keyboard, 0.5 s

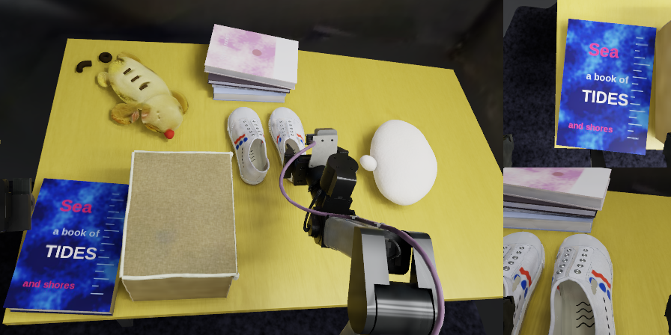R 228 718 509, -9 30 95, 99 -5 11, 89. L -295 547 248, -4 88 47, 99 -1 10, 90. Camera 853, 12 84 52, 99 -14 0

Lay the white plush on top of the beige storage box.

R> d46 r4 w40 k9 e23 j23
